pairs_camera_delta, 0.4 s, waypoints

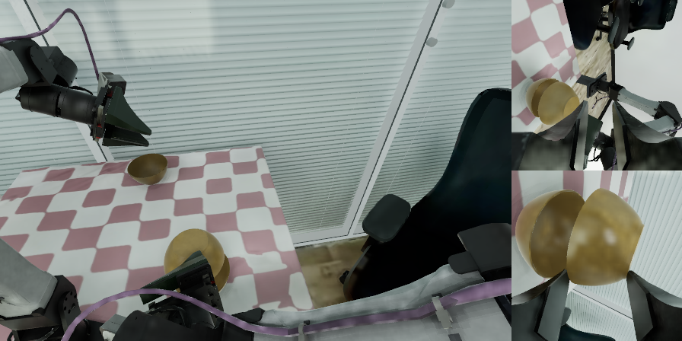R -101 184 452, -42 -17 89, -19 -94 -27, 62. L -225 -71 507, 87 19 46, 47 -65 -60, 26. Camera 563, 0 -75 -66

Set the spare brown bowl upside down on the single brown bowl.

R: position x=+9 y=+3 z=+2 rotation rx=+2.3 ry=+1.9 rz=+0.0 grip=-40 | L: position x=+0 y=-1 z=+0 rotation rx=+0.1 ry=-0.1 rz=-0.3 grip=+1
